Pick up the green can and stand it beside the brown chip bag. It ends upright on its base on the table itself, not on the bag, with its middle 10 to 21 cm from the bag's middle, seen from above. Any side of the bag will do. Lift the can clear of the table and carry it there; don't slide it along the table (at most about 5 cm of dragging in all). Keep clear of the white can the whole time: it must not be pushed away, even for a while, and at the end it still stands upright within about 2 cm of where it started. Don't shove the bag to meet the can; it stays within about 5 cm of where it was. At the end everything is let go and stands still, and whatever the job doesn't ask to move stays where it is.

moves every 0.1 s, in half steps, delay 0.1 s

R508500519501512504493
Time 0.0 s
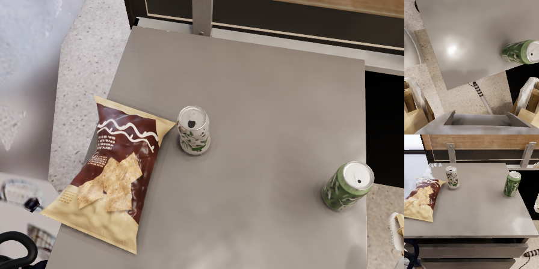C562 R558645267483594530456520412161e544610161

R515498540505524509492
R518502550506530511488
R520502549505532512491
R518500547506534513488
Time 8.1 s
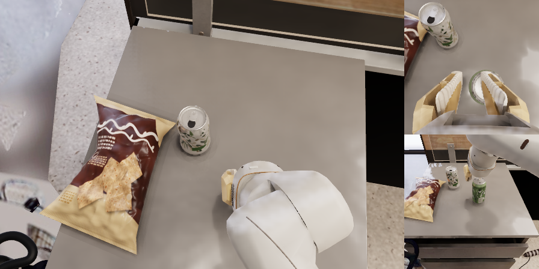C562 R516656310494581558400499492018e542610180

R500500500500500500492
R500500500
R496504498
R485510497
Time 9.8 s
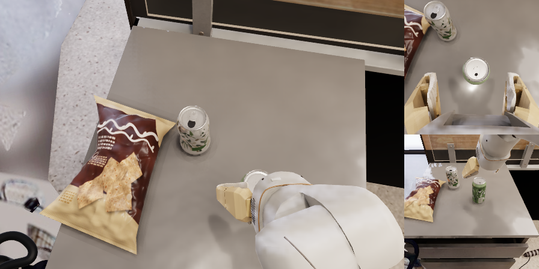C562 R522646301493582557401500488111e542609173

R515514496
R510514497
R510514497
R510514497
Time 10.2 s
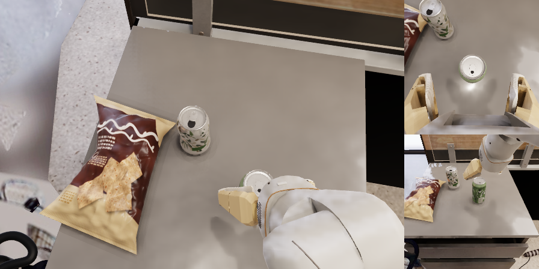C562 R525647300493582556401500488119e542609172

R510514497
R509512498
R506508498
R503506500
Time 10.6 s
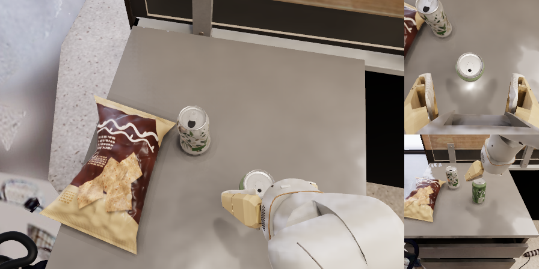C562 R526649300493582556401500488119e542609171

R502506499
R502504499
R503504500
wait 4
R498522510
R494540518
R494556524
R493560526501500502500
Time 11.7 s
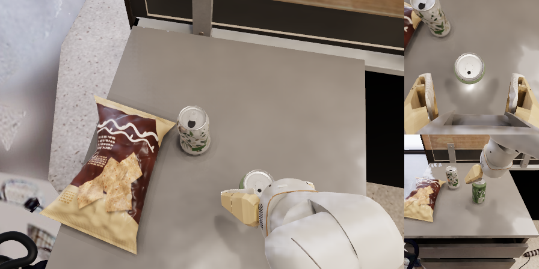C562 R526654302493582556401500488119e542609173

R493560526
R496556524
R497548521
R497540518
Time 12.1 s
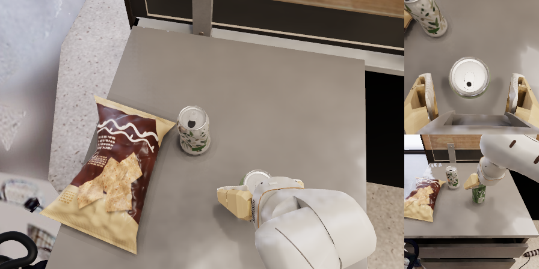C562 R525665307493582557401500488119e543610177

R496530514
R496522511
R497512505500498500460
R497506503500498500460
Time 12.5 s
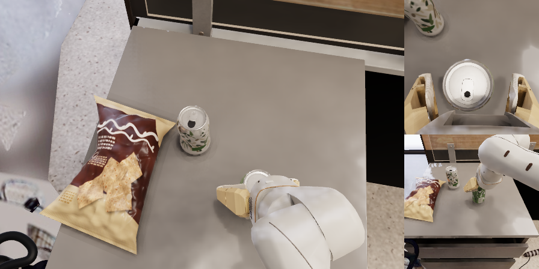C562 R525671310493582557401500488113e543611179

R497502500500500500460
R497500500500500500460
R498500501500500500460
R498500501500500500460
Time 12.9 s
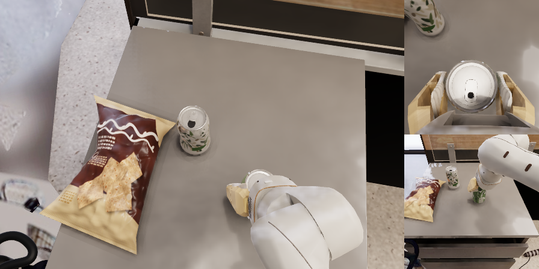C562 R524671310493582557401499488074e543611180

R498500501500500500460
hold
R498484501
R500468500
R500440503
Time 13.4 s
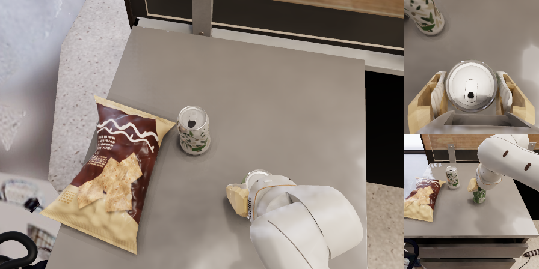C562 R524670310493583556401500488074e543611180

R500418503
R497440503
R497474503
R497490500
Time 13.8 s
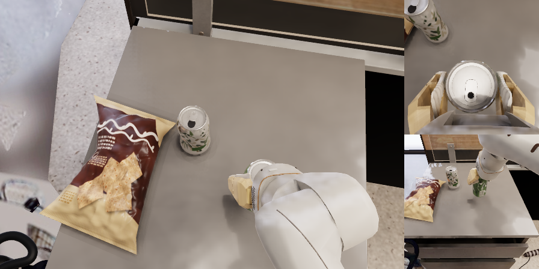C562 R525661310493583556401500488074e543611180

R500490500
R500490500
R500492500
R500496500
hold
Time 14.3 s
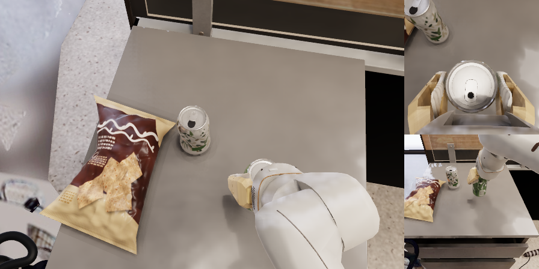C562 R524660310493582556401500488074e543610180

hold
R472492497
R446486495
R427490493
R425494492
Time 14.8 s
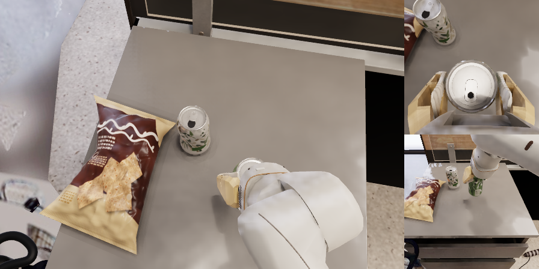C562 R518658309493582557401499489074e542610181

R424496490
R454498494
R454504494
R441506492
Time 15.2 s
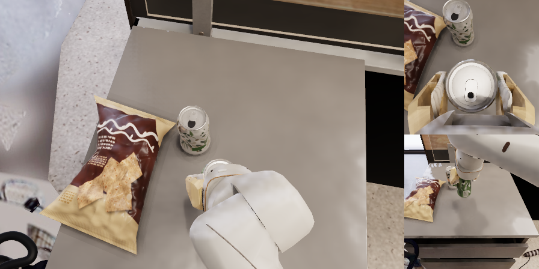C562 R506657308493582557401499488074e541610183

R421506490
R451504494
R469524497
R477540498
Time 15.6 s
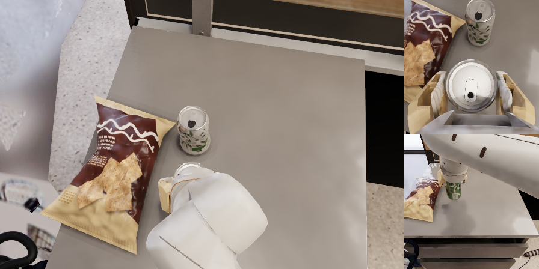C562 R494658307492582557401499488074e540610185

R473542496
R479536497
R483530498
R492526499
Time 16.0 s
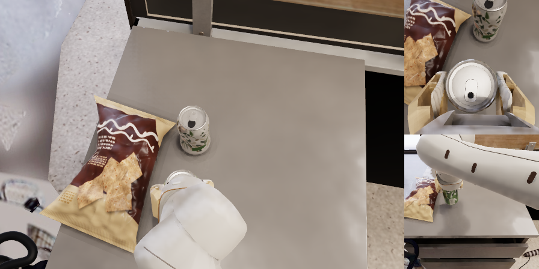C562 R490664306493582557401499488074e539610186

R498524501
R501522502
R501518502
R500516500
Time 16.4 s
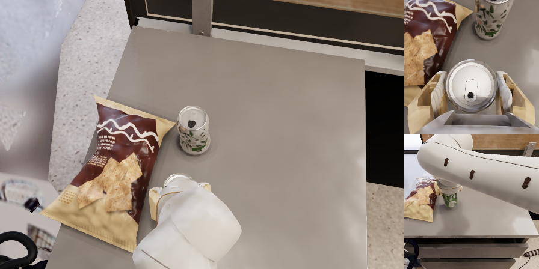C562 R489668306492582557401499488074e539610186

R501516502
R503518500
R503518500
R501512502
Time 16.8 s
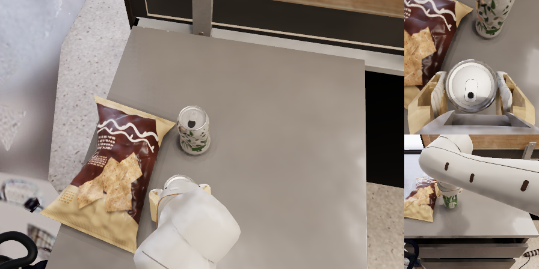C562 R489670306492582557401499488074e539610186

R500508500
R500506500
R500506500
R501504502
R501504502
R500504500
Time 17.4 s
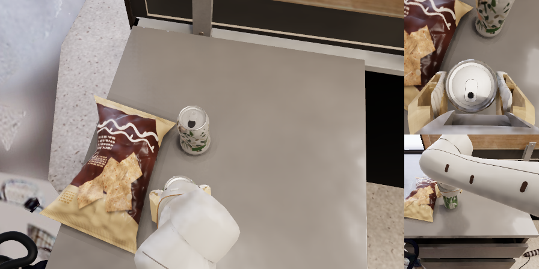C562 R489671306492582557401499488074e539610186

hold
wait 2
R500502500500500500531
R500502500500500500531
R502502499499500498526
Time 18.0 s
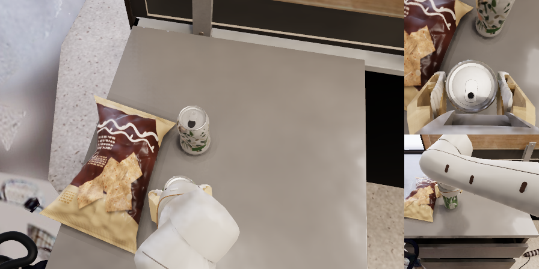C562 R489671307492582557401499488088e539610186

R502502499499500498507
hold
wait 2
R503476487
R504450476
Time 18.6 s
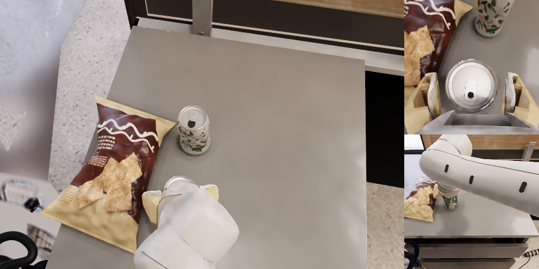C562 R489671306493582556401500488104e539610186

R505416462
R510400453
R525396448
R539402444
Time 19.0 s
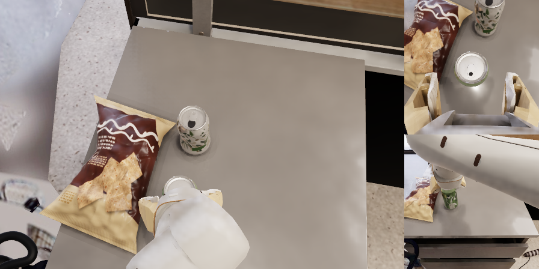C562 R491655298493583556401500487104e539609179

R547420450
R545436457
R526466475
R511486491
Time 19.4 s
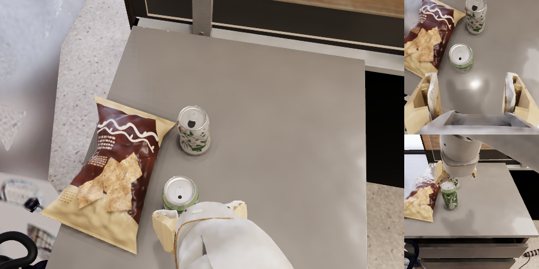C562 R499641289493582556401500487104e540609169

hold
hold
hold
hold
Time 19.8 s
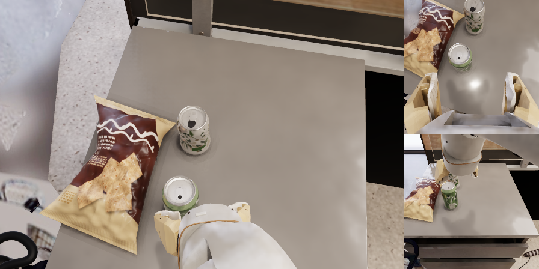C562 R499640288493582556401500487104e540609168

hold
hold
hold
hold
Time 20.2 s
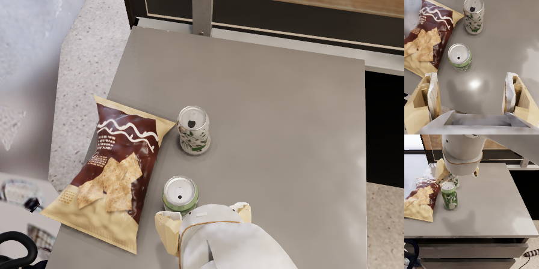C562 R500640288493582557401500488104e540609168

hold
hold
hold
hold
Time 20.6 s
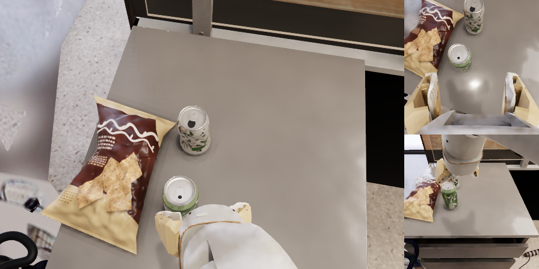C562 R500640288493582557401500488104e540609167

done
